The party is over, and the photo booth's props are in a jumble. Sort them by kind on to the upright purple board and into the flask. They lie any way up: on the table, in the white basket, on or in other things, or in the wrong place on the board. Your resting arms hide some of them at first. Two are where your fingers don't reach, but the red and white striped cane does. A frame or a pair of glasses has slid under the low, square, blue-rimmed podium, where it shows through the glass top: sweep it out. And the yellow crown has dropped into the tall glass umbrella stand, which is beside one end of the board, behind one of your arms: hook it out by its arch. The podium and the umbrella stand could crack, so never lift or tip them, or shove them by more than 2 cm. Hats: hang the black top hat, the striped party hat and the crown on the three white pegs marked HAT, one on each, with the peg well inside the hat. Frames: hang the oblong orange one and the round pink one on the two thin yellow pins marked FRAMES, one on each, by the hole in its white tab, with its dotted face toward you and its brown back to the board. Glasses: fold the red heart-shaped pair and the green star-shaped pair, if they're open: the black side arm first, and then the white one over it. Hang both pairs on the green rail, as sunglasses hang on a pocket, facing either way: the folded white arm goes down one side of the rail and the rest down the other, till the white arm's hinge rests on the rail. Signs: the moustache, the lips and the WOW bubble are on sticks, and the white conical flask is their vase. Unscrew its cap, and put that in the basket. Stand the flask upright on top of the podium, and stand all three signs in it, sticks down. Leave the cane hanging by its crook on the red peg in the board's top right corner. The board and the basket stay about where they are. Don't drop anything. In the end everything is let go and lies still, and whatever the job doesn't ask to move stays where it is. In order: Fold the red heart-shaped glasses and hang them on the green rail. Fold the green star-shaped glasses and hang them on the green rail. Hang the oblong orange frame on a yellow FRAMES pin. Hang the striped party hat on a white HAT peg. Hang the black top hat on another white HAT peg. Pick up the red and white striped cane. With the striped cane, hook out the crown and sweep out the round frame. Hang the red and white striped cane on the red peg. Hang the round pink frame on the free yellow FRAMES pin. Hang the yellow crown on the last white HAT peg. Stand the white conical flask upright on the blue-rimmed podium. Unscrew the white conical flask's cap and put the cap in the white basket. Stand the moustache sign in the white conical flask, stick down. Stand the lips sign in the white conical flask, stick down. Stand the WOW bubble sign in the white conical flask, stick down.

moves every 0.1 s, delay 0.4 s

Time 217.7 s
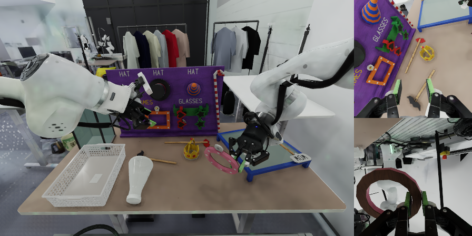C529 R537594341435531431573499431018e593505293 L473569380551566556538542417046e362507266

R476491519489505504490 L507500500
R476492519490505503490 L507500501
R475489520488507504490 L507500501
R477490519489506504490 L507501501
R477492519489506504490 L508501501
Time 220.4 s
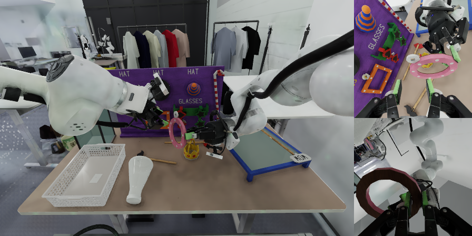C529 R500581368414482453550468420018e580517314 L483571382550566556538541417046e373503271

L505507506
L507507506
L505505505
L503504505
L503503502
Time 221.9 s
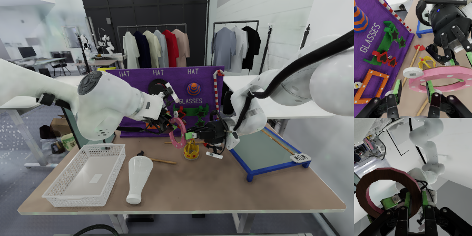C529 R500581368414482453550468420018e581517314 L490580390550566556538541417046e386502280

L499501499500500500460
L500500500500500500467
L500499500500500500476
L500499501500500500480
L500499500500500500480
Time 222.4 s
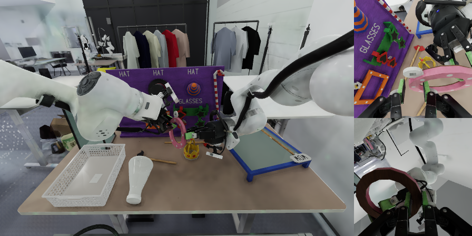C529 R500581368414482453550468420018e581517314 L490580390551565556538541417023e386502280

L500499500500500500480
L500500500
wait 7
R500501500500500500528
R500500500500500500528
R500500500500500500528
R500498501500500500520
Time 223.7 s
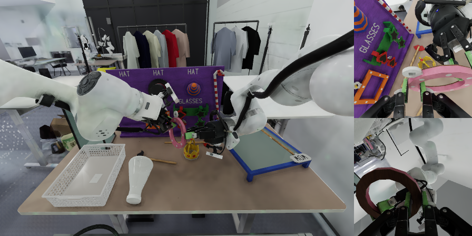C529 R500581368414482453551468420018e581517314 L490580390551566556538541417020e386502280

R500498501499500500511
hold
hold
hold
hold
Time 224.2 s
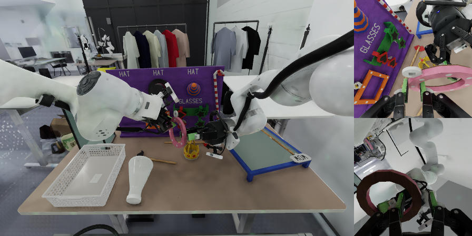C529 R500581368414482453551468420046e581517314 L490580390551565556538541417020e386502280

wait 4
R512503506
R525505513
R535507518502499499530
R534508517505498499530
R517505508504497498527
R506503501508495496518 L490498508501496501490
R501502497513492494509 L481496515502492502490
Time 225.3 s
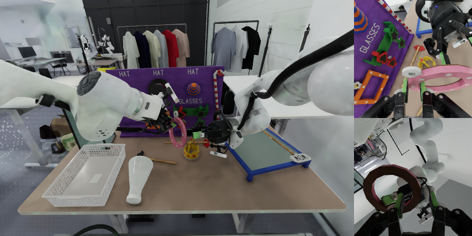C529 R509582373413482454550468420048e582518316 L490580390551565556538541417020e386502280

R502501498517491492500 L476494519504491503490
R505501499516492493500 L480495516503491503490
R504504498516492493500 L480497516502491502490
R503504498516491492500 L479496518503491503490
R503503498516491492500 L478497518503492503490
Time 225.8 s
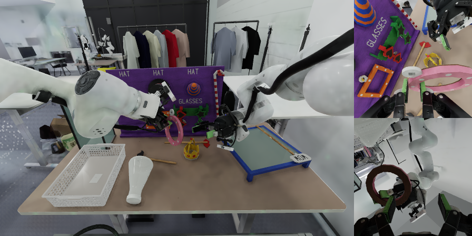C529 R514583375418498443556479420075e583519318 L484579395545565562543544422020e387502278

R504502498516492492500 L479497517503491503490
R508503497516492493500 L480498517503491502490
R510503496516492493500 L480499517503491502490
R513503494515492493500 L479500518503492502490
R515503493516492492500 L479501518502492503490
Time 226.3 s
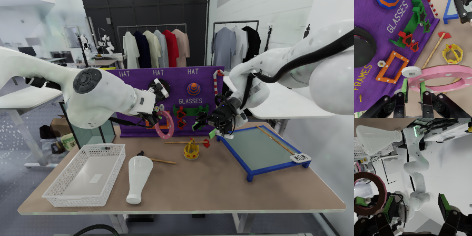C529 R516584374428525435566494425075e583516314 L472578404531564570553550431020e390502275

R519502491516492492500 L479502517503491503490
R521502489516492493500 L480503517503491503490
R523503488516492493500 L480503517503492502490
R523504489516492493500 L479504518502492502490
R522503489516492493500 L479505517502492502490
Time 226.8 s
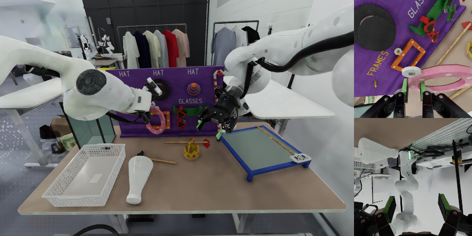C529 R522585371443552437576505435075e585511305 L460578412516562577561555443020e393502276

R523503489516492493500 L481506516503492502490
R524503489516492493500 L481507516503492503490
R523502488516492492500 L480507517503492503490
R522502489516492492500 L481508517502492502490
R522503489516492493500 L481509516503492502490
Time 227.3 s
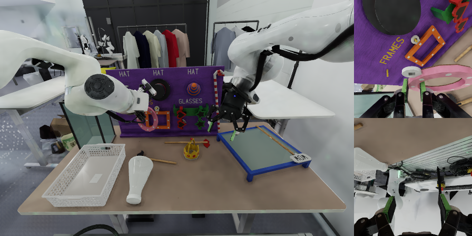C529 R534585366459574448586513450075e591505290 L449581421502559581566560455020e394502280

R522503489516492493500 L481510516503492502490
R523503489516492493500 L481509516503492502490
R521502490517492493500 L481510516502492502490
R522502491516492493500 L481512516502492503490
R523502490516492493500 L482513515502493503490
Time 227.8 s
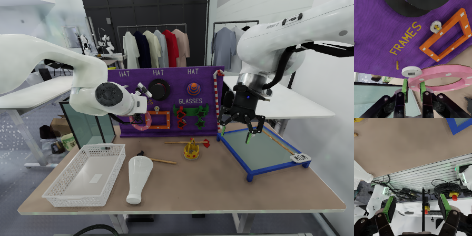C529 R546586360475591467593513467075e601502272 L438586429486555583569565468020e396503286

R522501490516492493500 L482513515502493502490
R513501495510495496500 L490507509502496501490
R512501495509496496500 L491505509502496501490
R513502499509495496500 L490505508502496501490
R513501494511495496500 L488509510501495501490
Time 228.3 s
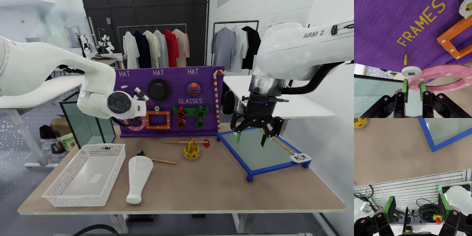C529 R557586355490599492598509485075e611505253 L427592437472551582570569481020e398505294

R508500494506497498500 L494506506
R507500499505498497500 L495502505501498501490
R507501501504498497500 L495502503501498501490
R507500499505497498500 L494505504
R507500497505497498500 L496504505500498500490
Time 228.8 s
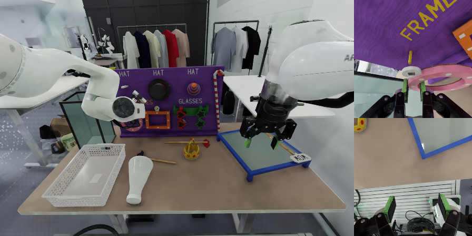C529 R562586352495600506600505493075e616510240 L422595441466549581570570487020e399506299

R506499498505498498500 L495502505501498501490
R506500498505498498500 L495503504500497501490
R506500499505498498500 L496505504
R504500500503498498500 L498502503
hold
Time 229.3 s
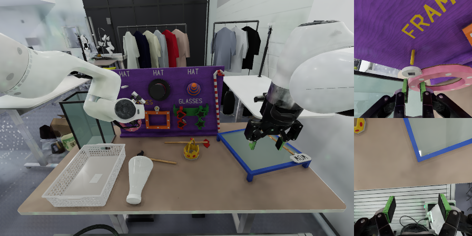C529 R565586351499599513600502497075e618513235 L419596443463547580569571490020e399507301

R500499502
hold
hold
hold
hold
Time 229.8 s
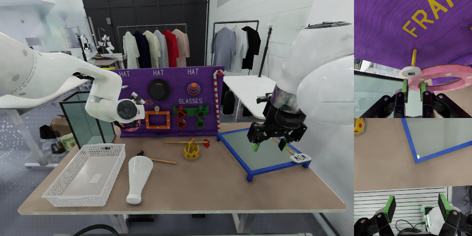C529 R567586350500599517600500499075e619515231 L418598444461547579569572491020e400508303

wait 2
L499501503500500501490
L498503507500500503490
L499504510
L501504510
L501501509
L500501508
L500502509
L501503509
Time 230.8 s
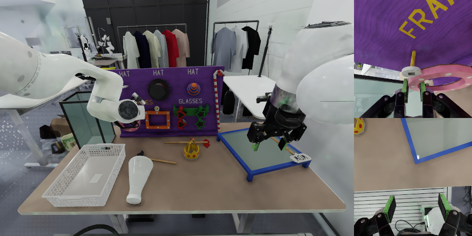C529 R567586351500598517600500499075e619515231 L418599446460547579567573491020e400509305

L501501506
L501502506
L500502507
L500502507
L500502505
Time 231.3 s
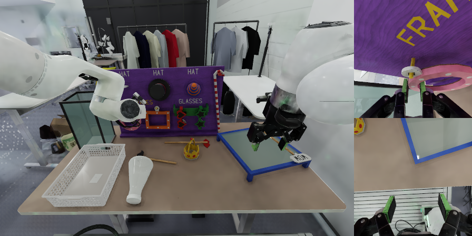C529 R567586351500598517600500499075e619515231 L418600450460546579567573491020e401511308

L501502503
L501502502
L501502502
hold
hold
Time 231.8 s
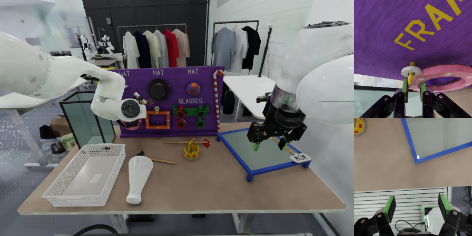C529 R567586351500598517600500499075e619515231 L418600452460546579567573491020e401512310

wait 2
L500500501501500500520
L500500501501500500520
L500500500500500500520
L500500500500500500512
hold
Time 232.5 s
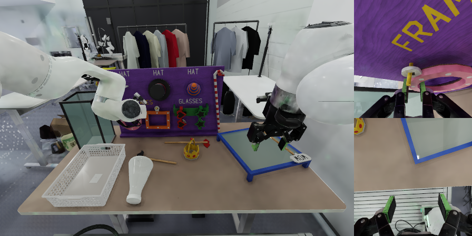C529 R567586351500598517600500499075e619515231 L418601452460546579567573491020e401512310

hold
hold
hold
hold
hold
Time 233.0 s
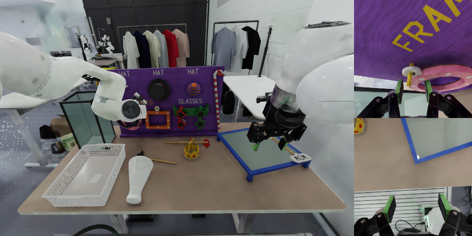C529 R567586351500598517600500499075e619515231 L418601452460546579567573491040e401511308

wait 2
L505493488
L511487477
L516483468499500499490
L517485469498500499490
L512491477498500499493
L519497482497500497500
L528502484495501494500
L533503485494502493500
L531502486494502493500
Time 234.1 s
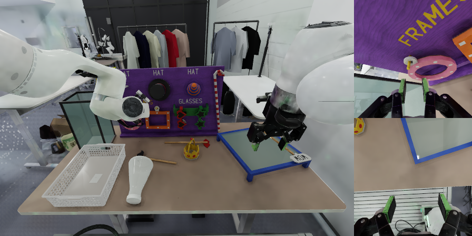C529 R567586351500598517600500499075e619515231 L426594440462547579568572490029e401507300

L531503486494502493500
L533504487493503492500
L519502492496502496500
L518502493496501496500
L526504489495501494500
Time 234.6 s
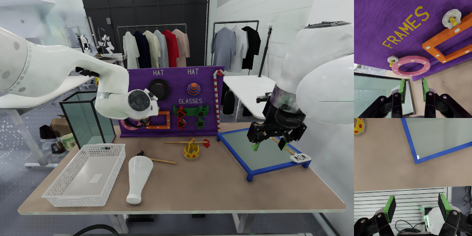C529 R567586351500598517600500499075e619515231 L442595433471559576576562482029e402506297

L537504485493503492500
L519502492496502496500
L518503494496502495500
L526504490495502493500
L536504486493503492500
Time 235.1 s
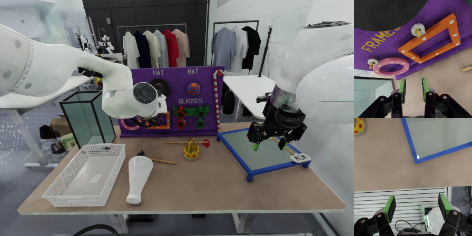C529 R567586351500598517600500499075e619515231 L457597427481568571582551474029e403506297

L520502492496501496500
L519503493496501496500
L526504490495502494500
L537504486493503492500
L520502492496501496500
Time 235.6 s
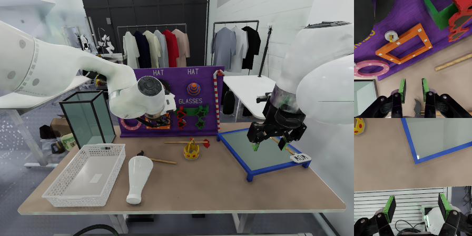C529 R567586351500598517600500499075e619515231 L469598423490574566585540467029e405507297

L519503493496501496500
L527503490495502494500
L537504486493503492500
L520503493496502496500
L519502493496502495500
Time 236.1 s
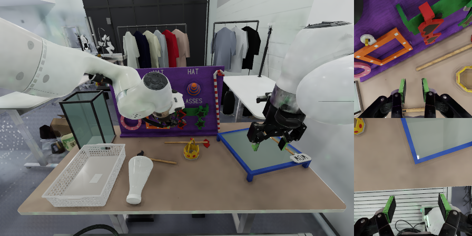C529 R567586351500598517600500499075e619515231 L480599418499580561588529463029e407508299

L527503490495502493500
L533504486494503493500
L521503493496502496500
L515501495497501496500
L515501494497501496500
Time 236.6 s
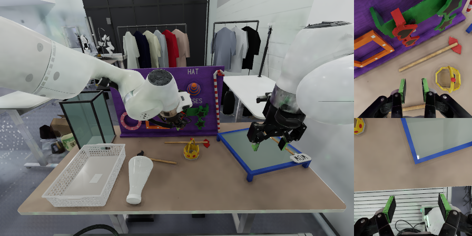C529 R567586351500598517600500499075e619515231 L495601413511584553589515457029e409509301

L517503493497502496500
L514502495497501497500
L510501497498501498500
L509500497498501498500
L507500497
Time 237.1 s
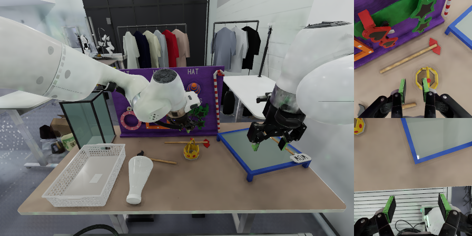C529 R567586351500598517600500499075e619515231 L505602409519586548589506454029e412510303

L507501497499501498500
L508501497499501498500
L508501497
L504500499
hold
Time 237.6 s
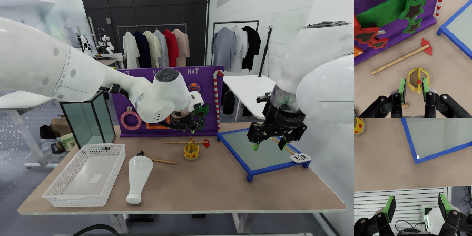C529 R567586351500598517600500499075e619515231 L509602407522586545588502453029e413511304

hold
hold
hold
L503512503498500500500
L505522506
